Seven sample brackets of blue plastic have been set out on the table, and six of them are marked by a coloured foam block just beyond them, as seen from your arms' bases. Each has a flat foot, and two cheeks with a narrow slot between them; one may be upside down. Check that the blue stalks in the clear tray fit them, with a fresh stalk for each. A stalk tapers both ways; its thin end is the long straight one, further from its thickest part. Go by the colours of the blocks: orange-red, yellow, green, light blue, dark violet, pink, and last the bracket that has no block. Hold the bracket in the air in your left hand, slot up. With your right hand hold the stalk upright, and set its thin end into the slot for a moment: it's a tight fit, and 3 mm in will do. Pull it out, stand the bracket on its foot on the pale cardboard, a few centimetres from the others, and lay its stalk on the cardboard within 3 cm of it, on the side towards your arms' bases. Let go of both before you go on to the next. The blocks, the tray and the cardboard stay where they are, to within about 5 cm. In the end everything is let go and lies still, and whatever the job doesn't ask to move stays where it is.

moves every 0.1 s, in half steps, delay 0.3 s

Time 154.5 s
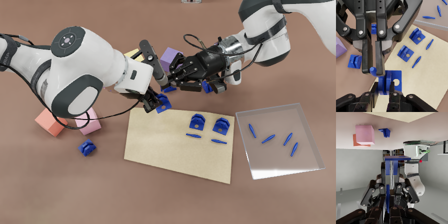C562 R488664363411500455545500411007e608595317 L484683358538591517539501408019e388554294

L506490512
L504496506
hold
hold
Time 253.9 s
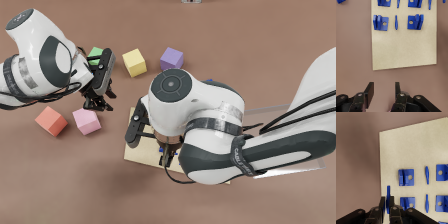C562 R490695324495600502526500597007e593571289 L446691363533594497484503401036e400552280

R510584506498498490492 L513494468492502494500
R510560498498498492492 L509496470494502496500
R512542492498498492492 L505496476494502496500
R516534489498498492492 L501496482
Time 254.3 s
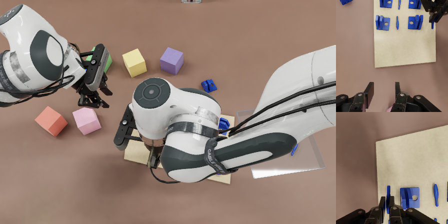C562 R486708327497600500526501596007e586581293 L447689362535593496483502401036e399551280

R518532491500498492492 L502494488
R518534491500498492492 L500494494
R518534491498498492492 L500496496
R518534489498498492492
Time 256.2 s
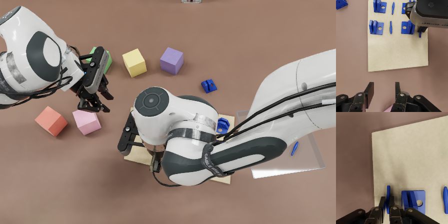C562 R488715326500600499525501597007e584586295 L447689359537592493483499402036e397550279

hold
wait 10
R502500500500500500514
R502500500500500500512
R502500500500500500512
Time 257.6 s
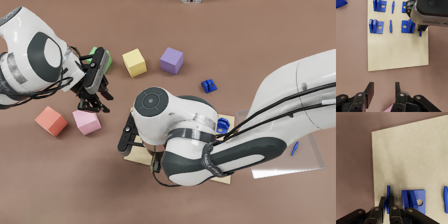C562 R488715326500600499525501597007e584586295 L447689359537593493483499402036e397550279

hold
hold
hold
hold
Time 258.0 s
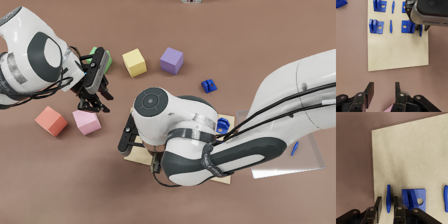C562 R489715326501600499525501597019e584585294 L447689359537593493483499402036e397550279

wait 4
R498492502
R498484502
R498472500
R498460498
R498442490
R499430482
R501414474
R503404470
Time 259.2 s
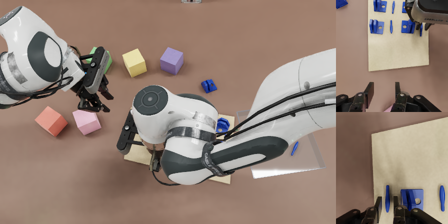C562 R488711327500600501525499597019e585583294 L447689359537593493482500402036e397550279

R541426478494496498508 L530500509500494502505
R582452489494492498508 L559500518498490504505
R632478501494474498508 L593500527496466510505
R666490510494458500500 L615504534493446516500
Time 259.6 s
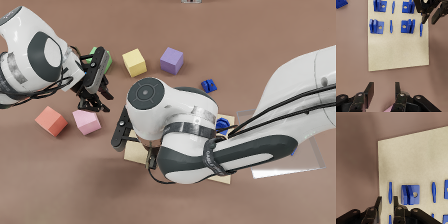C562 R487699325500600502525498597019e588577291 L448689359537593493483500401036e399551279

R685492511494442502500 L623510536493426522500
R690486507494434502500 L622512540495416524500
R690480503496426502500 L610512542499410526500
R684478503498420502500 L598508546503406524500e632576439
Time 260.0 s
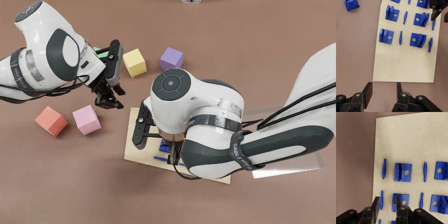C562 R507699329501600501510499600027e599568290 L462688362533594496506494400041e407554277

R680476503500416502500 L588502551507404520500e628584433
R676476506500414502500 L584496551509404518500
R674476510500416502500 L586494547511404514500
R673476514502416502500 L586492547512404512500
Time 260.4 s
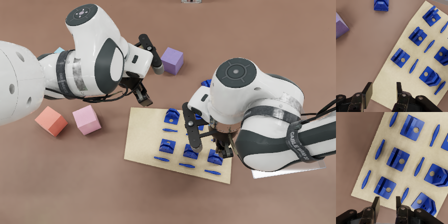C562 R536699332501600499471501596027e614558286 L479690366520598507552495415041e423563271

R671480518504422504500 L586492549516404509500
R667482518504428504500 L586490551518404507500
R647494519506440502500 L588486551522404505500
R627504517506452502500 L592484553526404503500
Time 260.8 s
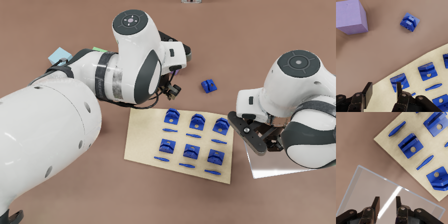C562 R563698334501600497435503576027e624551278 L492691370508598517587501450041e438576263

R587510515506466502500 L602484554530406501500
R557512514504478502500 L610486556534408499500
R525504515504486502500 L610496556532424499500
R505496516504490502500 L606506560528438497500
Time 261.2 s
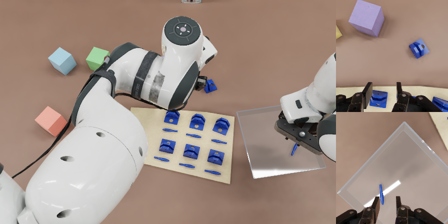C562 R586701336501600498418503557027e628548271 L506692374496596526600505499041e448593260

R493492518504490502500 L584508559520462497500
R491490518504490502500 L566502556514480497500
R491490518504490502500 L542484547510492498500
R491490518504490502500 L527466533506496498500
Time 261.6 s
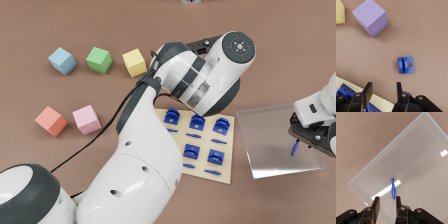C562 R591702335501600498417503556027e629548271 L521698378485593534594502534041e454610265

R491490516504492502500 L519454521506496498500
R493492514 L515448515504496496500
R494494510 L513446516506498496500
R498496506 L511448516506498496500
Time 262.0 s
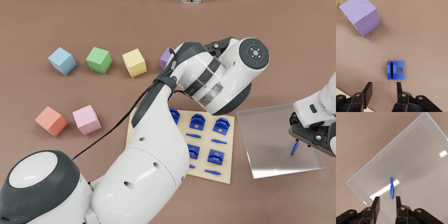C562 R590702336501600499415501553027e629548271 L525702381483592536593503537041e454618272

L507456514
L504470506
L502484500
L500494496
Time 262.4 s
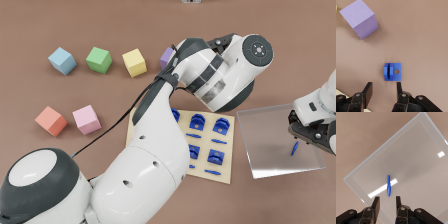C562 R589701338500600500414500552027e629548271 L526698383484591538593501537041e454618272

hold
L498504498
L496504498
L498504498
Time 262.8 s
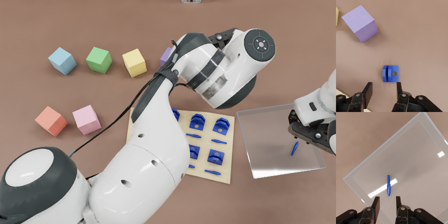C562 R589701338500600500415500552027e629548271 L527695384484591538593500538041e454617273

L498504498
L498504498
hold
hold
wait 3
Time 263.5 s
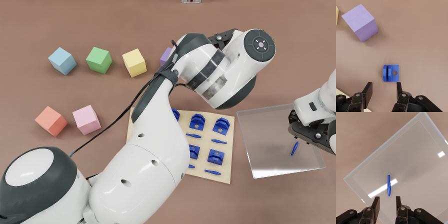C562 R589701338500600500415500552027e629548271 L527696383484591538593500538041e454617273

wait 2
R494524496 L498520512
R490550492 L497540524
R488564490 L497558534
R482574489496506506500 L500564542
R478570489494506508500 L504560542
R478560491494506508500 L511556534506504502500
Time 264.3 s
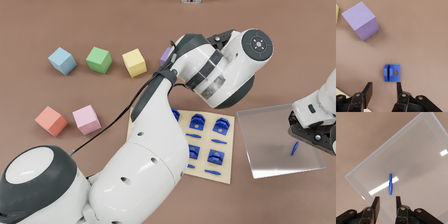C562 R591703338504600502413502550027e629548274 L525699384484592536592501539041e454618274

R476546497496506506500 L517548525506504500500
R476536501496506506500 L519542519506504500500
R478528501498504506500 L519532515
R480528501498504506500 L518528513e493524526
